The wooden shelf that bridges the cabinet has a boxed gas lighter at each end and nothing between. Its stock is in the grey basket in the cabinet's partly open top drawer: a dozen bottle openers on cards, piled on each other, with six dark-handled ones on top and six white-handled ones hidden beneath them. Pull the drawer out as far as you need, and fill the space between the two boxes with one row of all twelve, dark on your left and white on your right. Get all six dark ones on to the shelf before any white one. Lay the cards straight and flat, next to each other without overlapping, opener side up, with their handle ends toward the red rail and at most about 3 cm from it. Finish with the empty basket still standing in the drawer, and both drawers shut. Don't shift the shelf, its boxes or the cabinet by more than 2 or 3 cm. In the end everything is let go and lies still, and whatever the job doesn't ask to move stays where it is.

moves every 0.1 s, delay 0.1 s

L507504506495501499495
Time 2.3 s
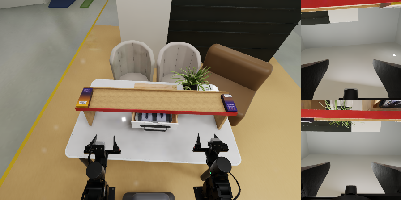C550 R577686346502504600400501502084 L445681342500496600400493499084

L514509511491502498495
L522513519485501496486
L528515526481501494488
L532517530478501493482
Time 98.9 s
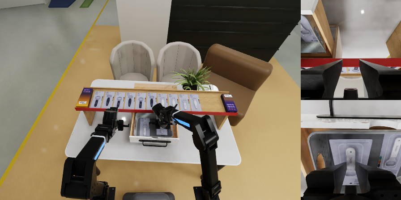C550 R524727378503598520400502504018 L452706374502578563400499503031

R518452474508499501490
R532453485515500500490
R543455498520500499490
R549466517518500498490
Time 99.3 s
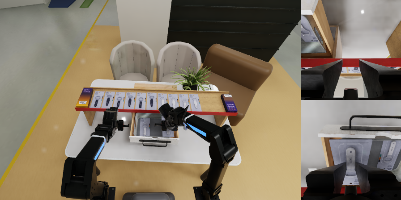C550 R533711368501596528400500504018 L452706374502578563400499503031

R552476530513500498490
R552488538507498499490
R552493540503497500490
R550493544502497501490
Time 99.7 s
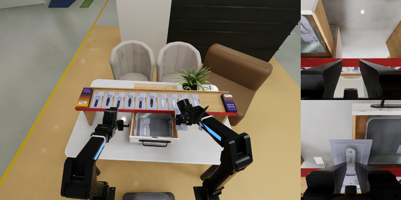C550 R554705378504592538400502506018 L452706374502578563400499503031

R549493544503497501490
R550493542502496501490
R550494542502496500490
R550494541502497500490
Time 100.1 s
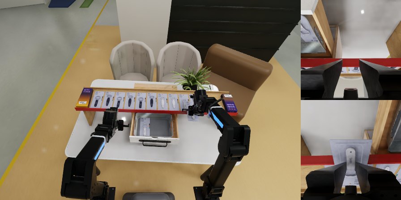C550 R575705394503592538400500507018 L452706374502578563400499503031

R550495541501497500490
R549495539501497500490
R548495537501497500490
R536503529501497501490
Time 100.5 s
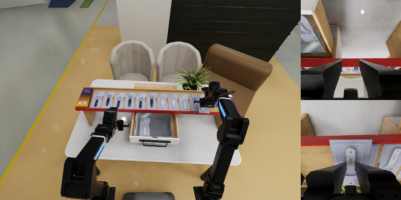C550 R596706410503593537400501507018 L452706374502578563400499503031

R526511521501497501490
R511517512501497501490
R503517508502497500490
R499506507503498500490
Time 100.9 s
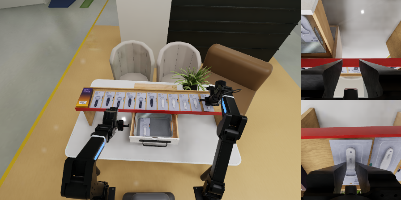C550 R605713416502594535400500506018 L452706374502578563400499503031

R499499507504498500490
R499495506504498500490
R498494505503498500490
R499493505503498500490
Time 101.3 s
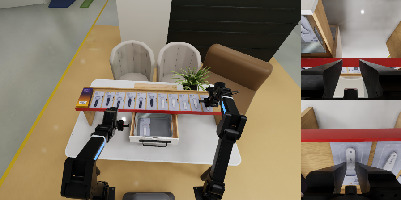C550 R605715416502593536400500505018 L452706374502578563400499503031

R499493504503499500490
R499493504
R499494504
R499498502
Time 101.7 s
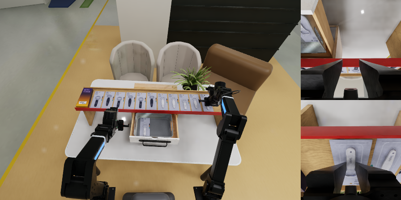C550 R605714417502593538400500504018 L452706374502578563400499503031

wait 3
R501504501
R501508501
R501508500500500501515
R500506498499500501515
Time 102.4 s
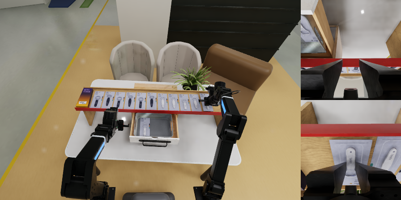C550 R605714418502592539400500504019 L452706374502578563400499503031

R501505498499500500512
R501506497
R501506497
R501505497
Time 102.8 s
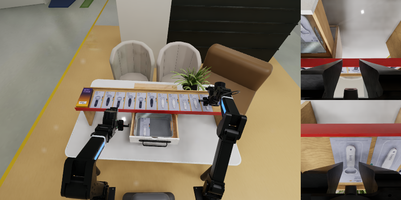C550 R605714418501592540400500504031 L452706374502578563400499503031

R502503497
R501494495
R500483492
R490474489
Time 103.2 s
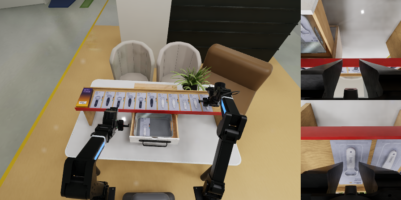C550 R605714417501592538400499504031 L452706374502578563400499503031

R481470488
R460482486
R446495483
R437500484
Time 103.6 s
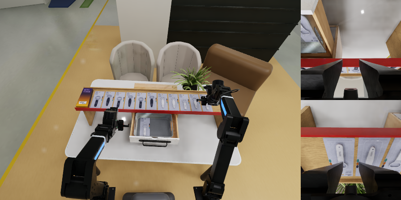C550 R595706411501592538400500502031 L452706374502578563400499503031

R437498486502501501500
R438496487502502501505
R438496486502502500505
R438497485502503500500
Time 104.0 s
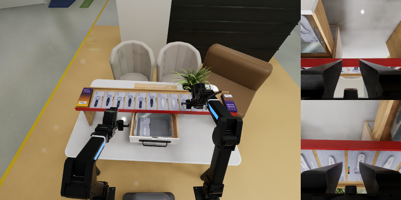C550 R569706405500593538400499500034 L452706374502578563400499503031

R438498485502503500500
R439498485502503500500
R439498484501503500500
R439498484501503500500
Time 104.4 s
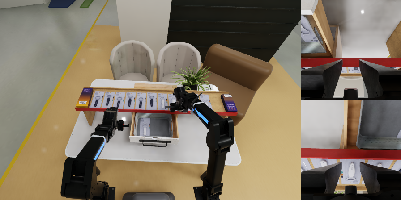C550 R544706398499592539400499500036 L452706374502578563400499503031

R439500484501503500500
R439499484501503500506
R439499485501503499506
R446509486501503499500
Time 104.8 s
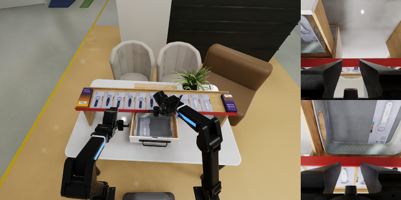C550 R518706391499592540400499499039 L452706374502578563400499503031

R452519486500503499500
R468532491500503499500
R478539495501503499500
R486542499502503499500
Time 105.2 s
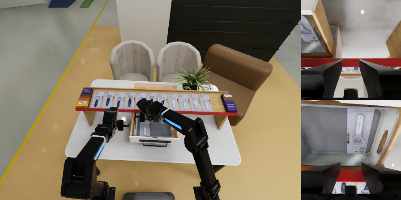C550 R500716386499592539400499499041 L452706374502578563400499503031

R488544499502503499500
R491534499
R493525500
R497511502
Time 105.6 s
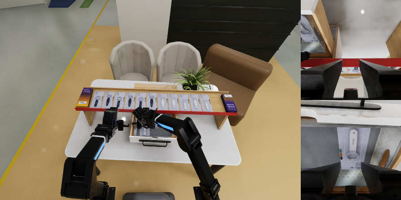C550 R496731384500592539400500501041 L452706374502578563400499503031

R500504502
R502500501
R503500501
R503500500
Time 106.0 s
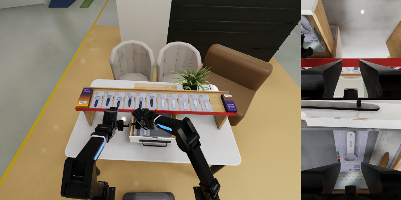C550 R495733385499592540400499501041 L452706374502578563400499503031

R503500500
hold
hold
hold
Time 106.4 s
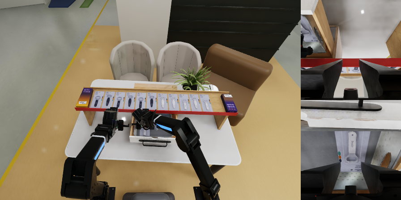C550 R496733385501592540400500502041 L452706374502578563400499503031

hold
R500506497
R499511493500499500500
R499517491
R498519492
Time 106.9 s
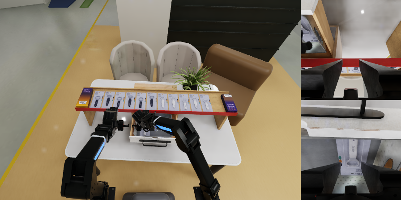C550 R496737383501592540400501502041 L452706374502578563400499503031

R498517496
R499516498
R500509500501500500460
R500504501501500500460
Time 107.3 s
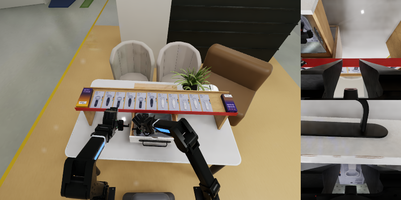C550 R495742381501591541400500501034 L452706374502578563400499503031

R500503499499499500473
R500503499499499500483
R500503499499499500483
R500503499499500500483
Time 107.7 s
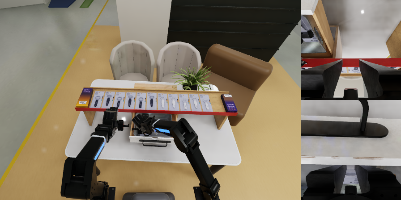C550 R495742381501591542400500502017 L452706374502578563400499503031

R500493499495500500490
R500483499492500500490
R501469498487499500490
R501459500485500499490
R505457489488500499490
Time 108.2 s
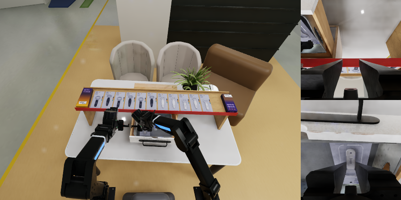C550 R495734382500595532400500501017 L452706374502578563400499503031

R510461476491501498490
R515460469498502499490
R518455469506502500490
R532453482514502500490
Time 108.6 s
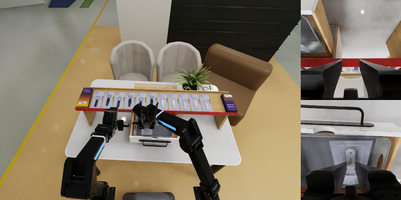C550 R499719373503597524400502502017 L452706374502578563400499503031

R544453496520501500490
R554465513518501500490
R559476523513501500490
R562489528506500499490
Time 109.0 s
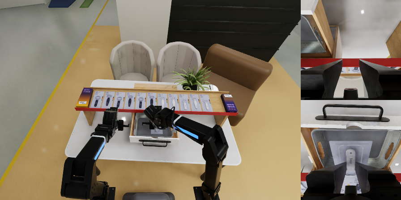C550 R516705371502591541400501504017 L452706374502578563400499503031

R562493528503499499490
R558495527502497501490
R558496527501497501490
R558495527501497501490
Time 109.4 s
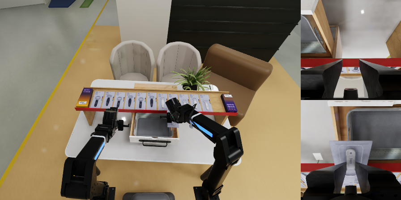C550 R542705382504590543400502506017 L452706374502578563400499503031

R558495527501497501490
R557494528502497501490
R557494529502497501490
R557494529502497501490
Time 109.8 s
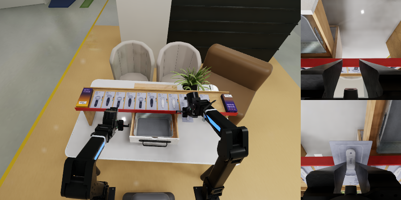C550 R566705391504591541400501507018 L452706374502578563400499503031

R558494528502497501490
R558495527501497501490
R558495527501496501490
R557495527501496501490
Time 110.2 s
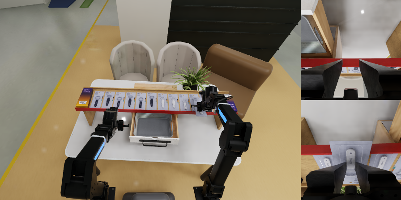C550 R590705402503591542400501507018 L452706374502578563400499503031

R557495526501497501490
R556496525
R553497523
R540505517500497501490
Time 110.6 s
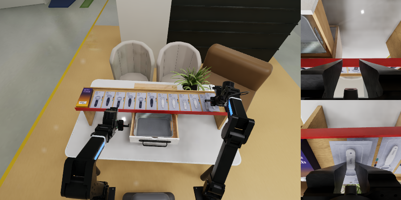C550 R614705413503591542400501506018 L452706374502578563400499503031

R528513512500497501490
R512518508500497502490
R503518505501497502490
R499507505502498501490
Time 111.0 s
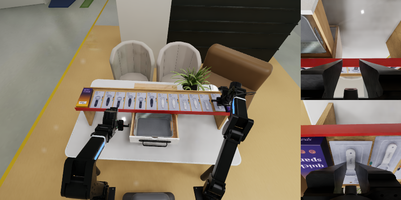C550 R625712416502592539400500505018 L452706374502578563400499503031

R498500505503498501490
R498496505503499501490
R498495504
R498494504
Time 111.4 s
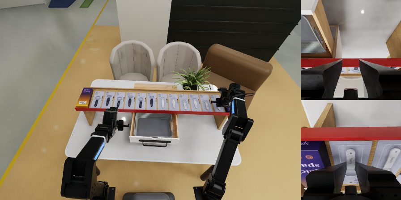C550 R625715416502592539400500505018 L452706374502578563400499503031

R498495504
R499495503
R500496502
R500496501
